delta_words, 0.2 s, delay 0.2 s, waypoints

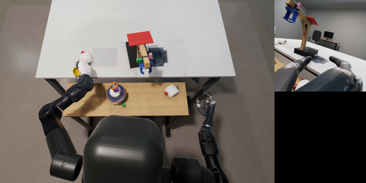R 355 939 353, -58 -14 80, 81 -22 55, 34, tips -1 87 169, 6 141 174, -6 102 117, -26 105 118, -44 107 116. L -356 1012 540, -68 70 23, 33 0 94, 68, tips -6 63 181, -5 149 188, 9 98 122, 27 101 123, 45 104 119. Camera 1085, 0 93 37, 100 0 0

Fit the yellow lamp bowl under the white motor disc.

R right 1 away 1 tipaway 0 open 6t500501500i500499500r500500500l500500500 L right 6 down 14 away 22 tipaway 1 ccw 6 tipright 1 close 46i500500500
